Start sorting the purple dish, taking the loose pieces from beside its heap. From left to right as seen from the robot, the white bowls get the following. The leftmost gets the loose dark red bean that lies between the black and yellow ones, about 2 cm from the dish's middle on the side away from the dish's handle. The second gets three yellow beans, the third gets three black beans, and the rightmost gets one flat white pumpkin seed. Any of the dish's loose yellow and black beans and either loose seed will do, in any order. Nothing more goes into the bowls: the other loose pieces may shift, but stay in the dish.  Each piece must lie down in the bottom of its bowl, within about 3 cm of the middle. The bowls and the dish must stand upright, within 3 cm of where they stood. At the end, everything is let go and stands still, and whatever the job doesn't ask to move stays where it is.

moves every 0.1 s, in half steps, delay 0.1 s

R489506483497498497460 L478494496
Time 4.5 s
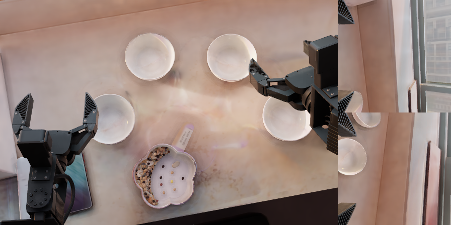C578 R551700329471560575594502535108e599691219 L445704309497531595600501503109e454690165

R480512469493496495460 L458486493
R455520438481490488460 L431478489e450486490
R443526419472486483460e512486564 L420474485e442482489
R438534399459480472460e551458609 L427480485
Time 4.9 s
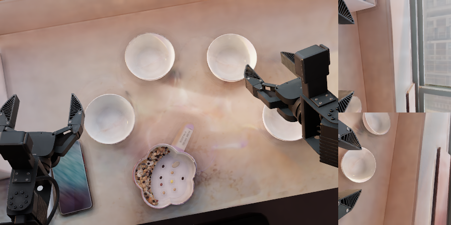C578 R546703321471566569592501538067e599690222 L437701308498531595600500502109e450689164

R428542379445476464460e613400660 L449488489
R426554357427478455460e635320726 L476496495
R444576338411482441474e595276758 L488498498
R480602328401504433486e532260749 Le484492496
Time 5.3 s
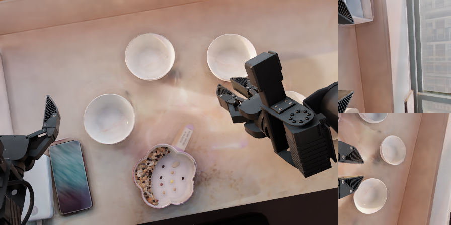C578 R525703306464579550585505552019e607680241 L428698306497531595600502503109e445687163

R504614326398524425495e470284715 Le482492496
R518618334409550429500e440330665
R519614343427568434500e420380622 L503504499
R508606360454566446500e412436576
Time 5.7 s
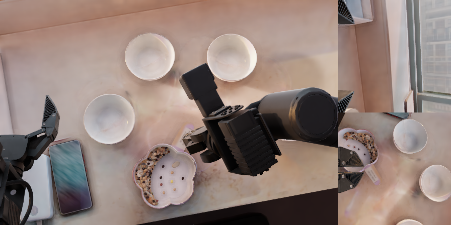C578 R511713282479597513588513546009e605661267 L428698306497531595600502503109e443686163

R487594369476554463500e405484541
R475578392491528479500e418508518
R469560418497504492500
R479542460 Le488494498
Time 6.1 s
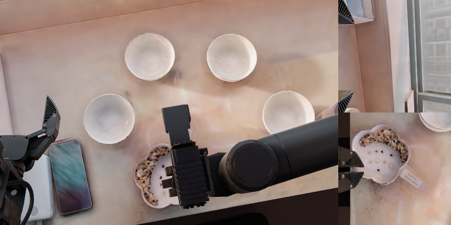C578 R508728261500600500598500518009e591656275 L428698306497531595600501503109e443686162

R490536477 Le486494497
R497522490e488486510
R500508494e491480512
R502498507
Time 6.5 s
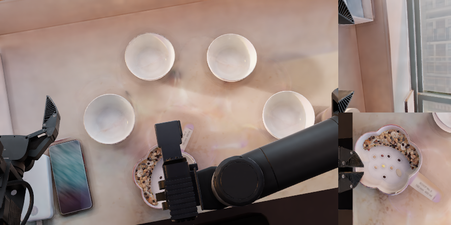C578 R506734256500600499598500518009e586658275 L428698306497531595600502503109e442685162

hold
hold
hold
hold
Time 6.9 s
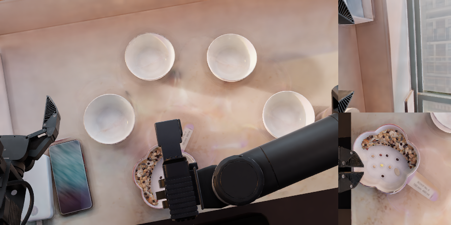C578 R506734257500600499598500519009e586656276 L428698306497531595600501503109e441685162

hold
R486516508
R477534517500496500500
R482554514500496500500e471492508
R490564509500496500500e474494505
R501552509
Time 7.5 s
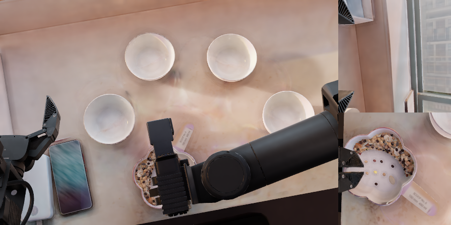C578 R502742258499600499598501521009e582656276 L428698306497531595600501503109e441685162

R505538504
R503524499
R501516496e490494505
R501508498500500500495e492490505
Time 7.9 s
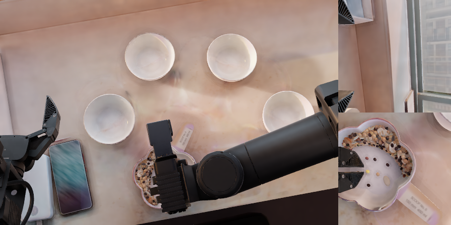C578 R502748259500600499598501522009e580657276 L428698306497531595600501503109e441685162

R502502505503500499495
R501500503501500498495
R500500500500500500495
R501500503500500500495
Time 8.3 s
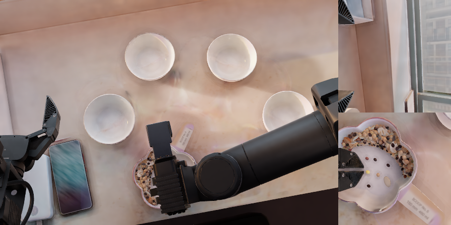C578 R502749259500600499598500522006e579655277 L428698306497531595600501503109e441685162

R501500503500500500495
R501480503500500500508
R501458503
R497432501
R497420503
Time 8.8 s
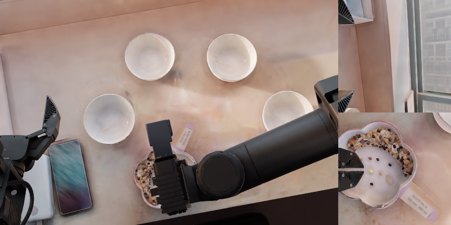C578 R503744259501600499597500522006e580653278 L428698306497531595600501503109e441685162

R495434502
R496452505e495454519
R499476502e492464516
R500488506
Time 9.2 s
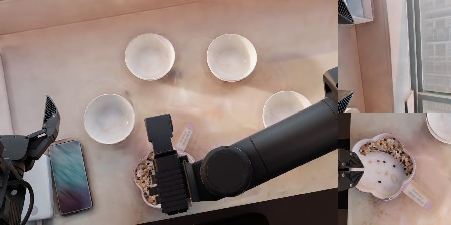C578 R502732259500600499598500522006e581648280 L428698306497531595600501503109e441685162

hold
hold
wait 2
R496500518
R492500538502502501500
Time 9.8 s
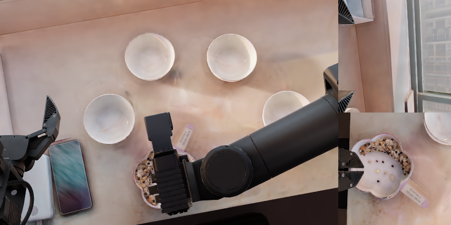C578 R502732259500600499597500522006e580645281 L428698306497531595600501503109e441685162

R484496577507506505500
R479494601508508507500e500468511
R477494624510512508500e498468510
R477494635512512509500
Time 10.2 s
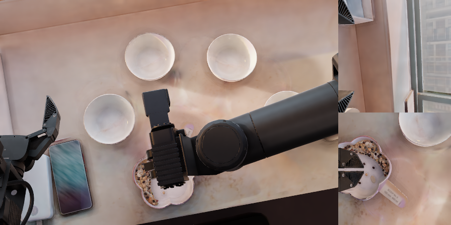C578 R498731274496600503598503519006e580642282 L428698306497531595600501503109e441685162

R475494634514514509500
R475492634514514509500
R472494631513512511500
R473494633513514511500e480512497
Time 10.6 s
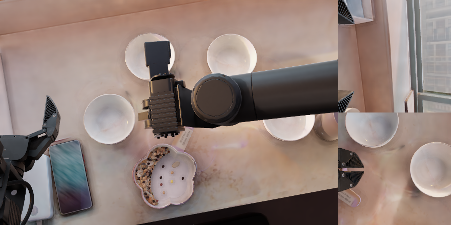C578 R493731300490599512599509511006e578639283 L428698306497531595600501503109e441685162

R476494632512512509500e470516495
R475500623507512509500
R479518606506510507500
R483534590505506504500
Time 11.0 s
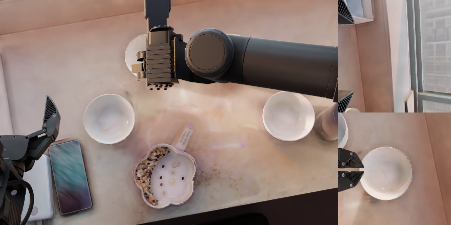C578 R488730326484597520599515505006e571640283 L428698306497531595600501503109e441685162

R491554552
R500570523e453540476
R504564501e470540478
R500550494
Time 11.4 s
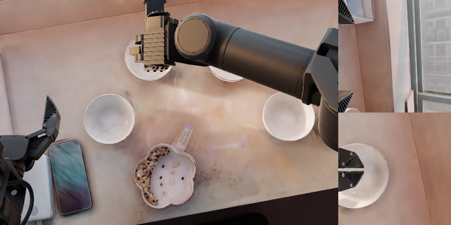C578 R486740336484596522599516504006e560644280 L428698306497531595600501503109e441685162

R500524496500502500514
R503510497500502500510
R503506497500500500507
R506504500
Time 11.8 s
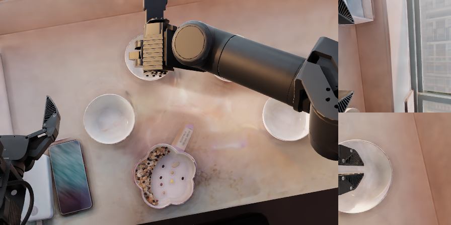C578 R486744335484596522599516503015e558647278 L428698306497531595600501503109e441685162

R503504499
R503504499
R503504499
hold
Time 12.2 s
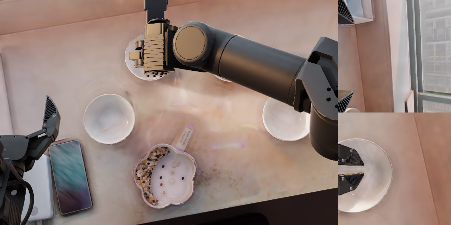C578 R486744335484596522599516503015e559647278 L428698306497531595600501503109e441685162

hold
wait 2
R502478501500500500495
R500456500500500500495
R500428487498498499500
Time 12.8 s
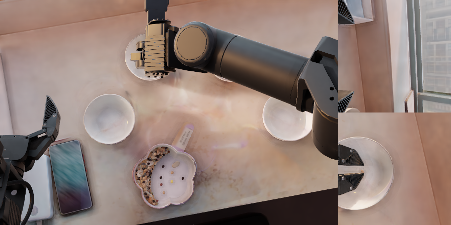C578 R487743335485596522599515503013e561646279 L428698306497531595600501503109e441685162

R501414468498496499500
R511438425495490496500
R518466389491486495500
R524490364486484491500e559532492
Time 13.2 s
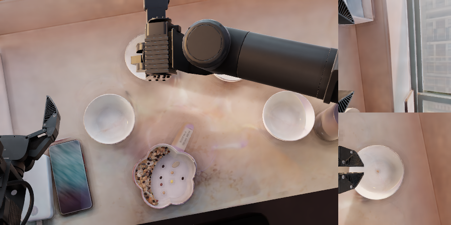C578 R489730325487597519599512506011e571643282 L428698306497531595600501503109e441685162

R526500358485482488500e545540487
R522506352484482492500
R525504355485482490500
R527506361487482489500
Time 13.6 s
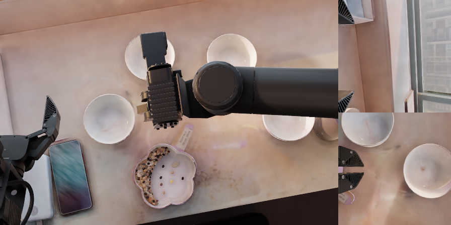C578 R495730297493599508598505517011e580648280 L428698306497531595600501503109e441685162

R526508364486484491500
R523520389489488494500e505504498
R519532411493492495500e497500501
R515534450498494495500
